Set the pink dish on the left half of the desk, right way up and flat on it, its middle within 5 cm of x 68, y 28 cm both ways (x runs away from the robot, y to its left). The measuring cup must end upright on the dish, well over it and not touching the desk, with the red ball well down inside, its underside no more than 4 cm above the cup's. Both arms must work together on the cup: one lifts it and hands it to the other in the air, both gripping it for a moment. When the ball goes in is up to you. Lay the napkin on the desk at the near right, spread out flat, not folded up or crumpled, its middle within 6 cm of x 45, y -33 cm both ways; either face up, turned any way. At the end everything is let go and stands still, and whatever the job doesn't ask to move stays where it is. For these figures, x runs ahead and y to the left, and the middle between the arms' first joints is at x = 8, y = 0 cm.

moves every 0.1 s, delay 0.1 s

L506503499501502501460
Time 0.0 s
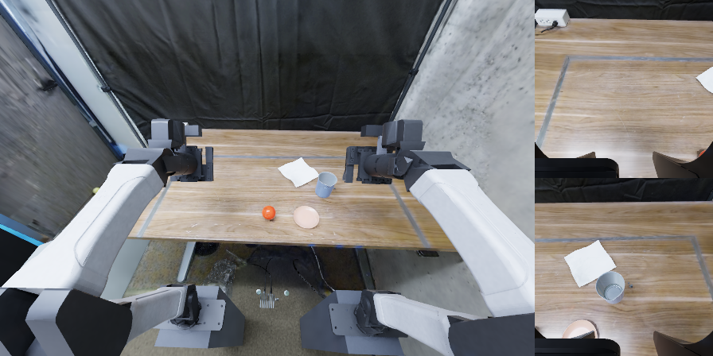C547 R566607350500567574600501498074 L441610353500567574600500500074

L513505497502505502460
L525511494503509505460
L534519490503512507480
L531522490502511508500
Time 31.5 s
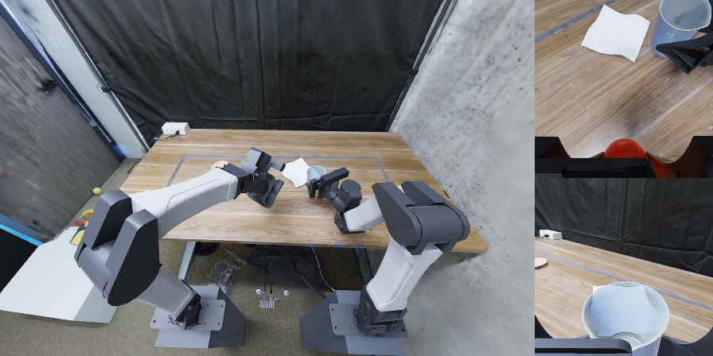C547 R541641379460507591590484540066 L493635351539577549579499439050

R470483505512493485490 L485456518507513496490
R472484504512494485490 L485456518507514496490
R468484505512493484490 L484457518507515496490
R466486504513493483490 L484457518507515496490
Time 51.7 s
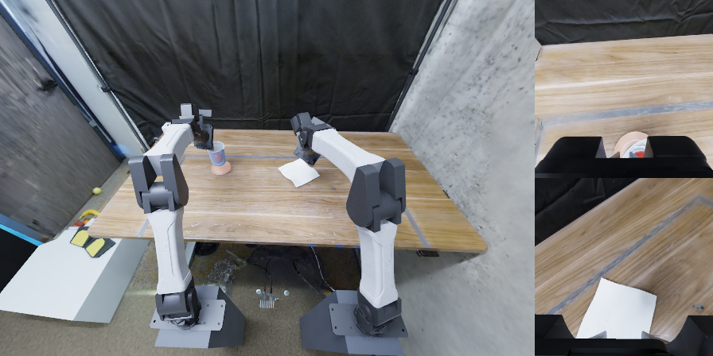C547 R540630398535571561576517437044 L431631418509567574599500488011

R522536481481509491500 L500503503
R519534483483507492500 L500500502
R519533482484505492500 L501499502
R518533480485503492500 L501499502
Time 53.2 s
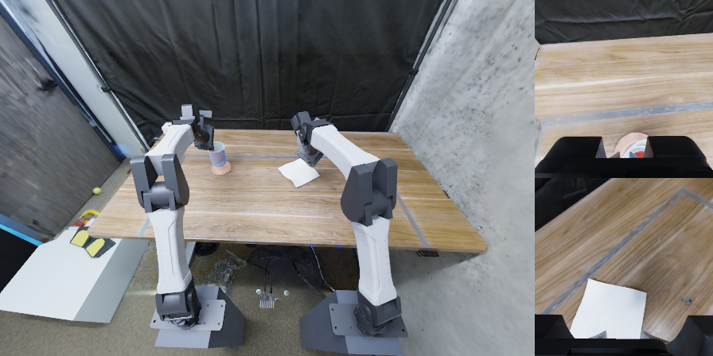C547 R542633396540574553571511431044 L431632418509567574599500488011

R512528487488501493500
R510519489491500495500
R506507493495500497500
R504498497
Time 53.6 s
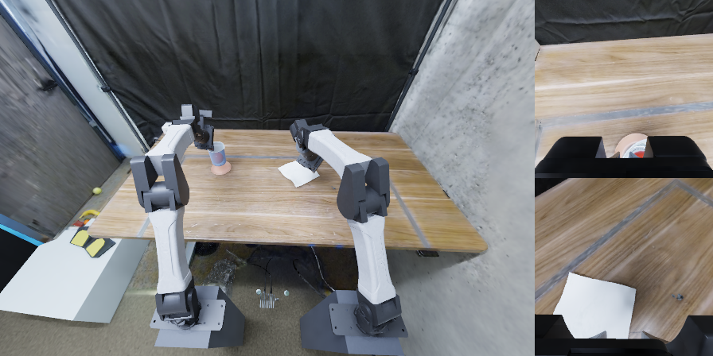C547 R545640393544577546571501429044 L431632418509567574599500487011

R502497498
R501497499
R501497500
R501497500
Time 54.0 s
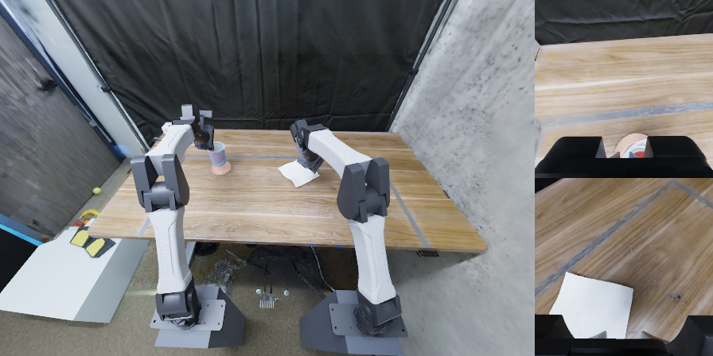C547 R545640392545577545571500429044 L431632418509567574599500487011

R501498500
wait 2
R501502501 L501505499
R502505501 L502509498499500499490
R504515504 L503514496
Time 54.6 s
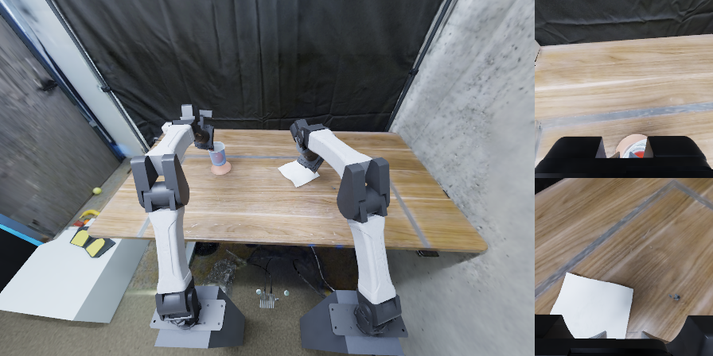C547 R545640393545577545571500429044 L431632419509566575599501487011

R506524507 L504521493497500499490
R507534508 L504522491496500499490
R507539510500501500500 L504517493497500499490
R504538510 L504510496
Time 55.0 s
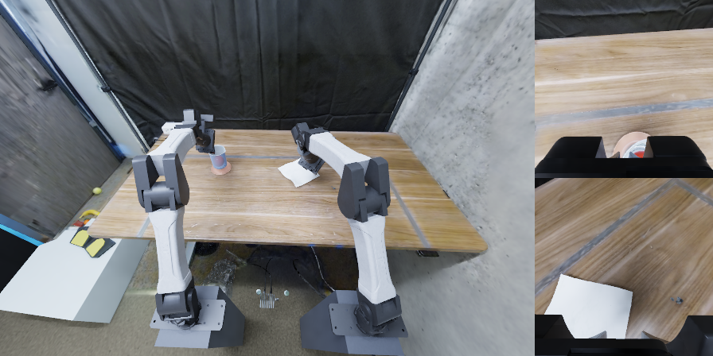C547 R547647394546577544570499429044 L431637418510568573599500487011

R501534509 L504509497
R499528507 L504511496
R498524505 L504512495
R498523504 L504511495
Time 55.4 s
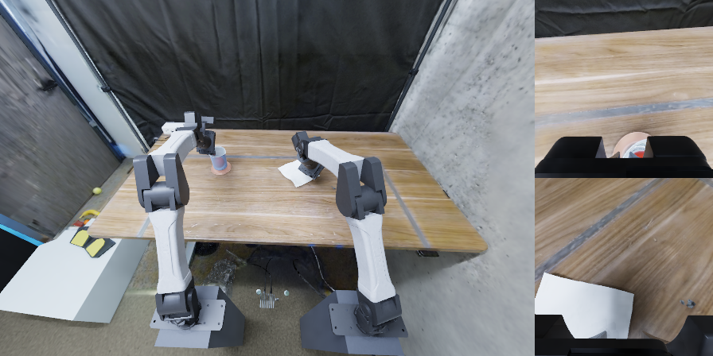C547 R548655395546577544570499428044 L431639418510567573599500487011

R498524503 L504511495
R499519502 L504509495
R499514502 L504507495
R499509501 L504506495
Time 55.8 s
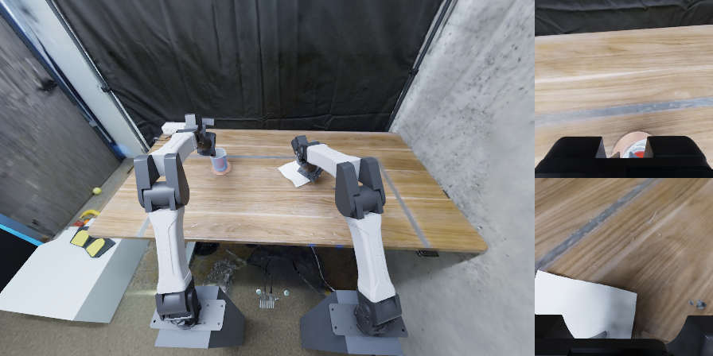C547 R548658396546577545570500428044 L431641419510567574599500487011

R499510500 L504506495
R500510499499499500460 L504505494498500499515
R500510499499499500460 L503500496499500499515
R500510498499499500470 L502498497500500499514
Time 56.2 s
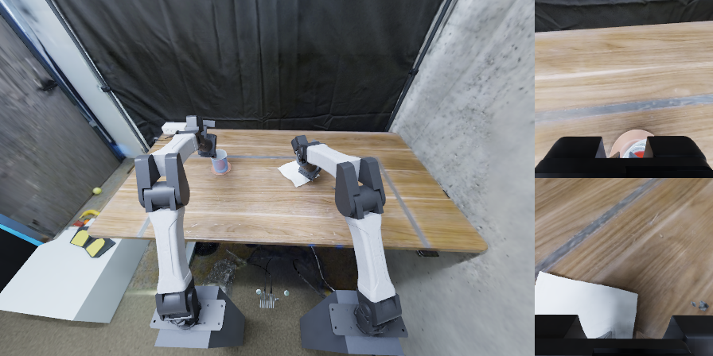C547 R548658396546576545570501428009 L432643418510568573599500487028

R500510498499499500492 L501498498
R500510498499499500493 L501498497
R500510498499500500493 L500497497
R500510497499500500493 L500498497
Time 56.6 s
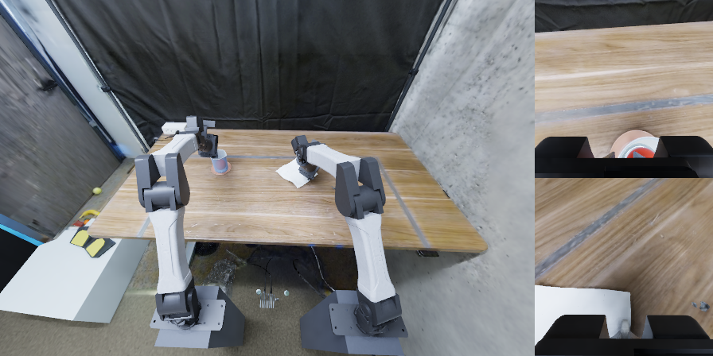C547 R548658397546576546570501429007 L432643418511567573599499486024

R500510497 L500498497
R500510497 L500498497
R501502496 L500493497
R502495495 L500489497
R504488493 L500477496
R506482491 L500465496
R510477487 L499454493
R514472484 L499450489
R511472487 L498459473
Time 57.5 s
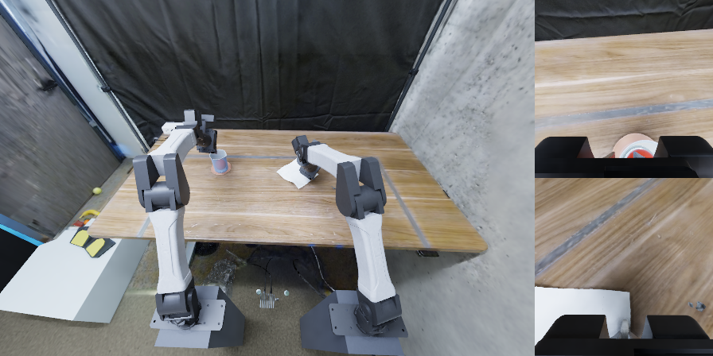C547 R550658394547577544570498428007 L432634419511566574599500486024

R506474493 L496462460497499500500
R500479497 L494461452
R498484496 L493464454
R498485496 L491470459
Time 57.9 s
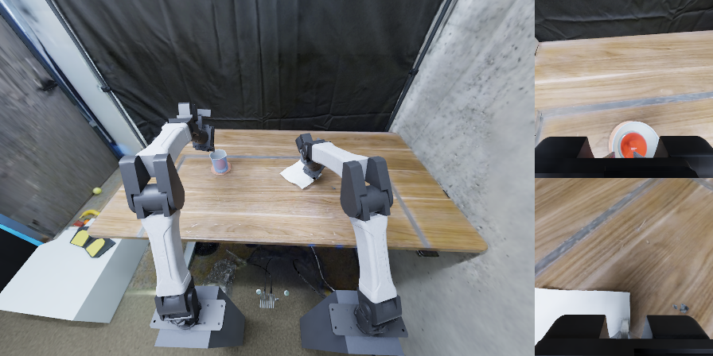C547 R552655394547577543569498428007 L433625408511568573599499486024

R498485496 L490478466
R498484497 L492485470
R498484497 L494489474
R498484498 L495490477
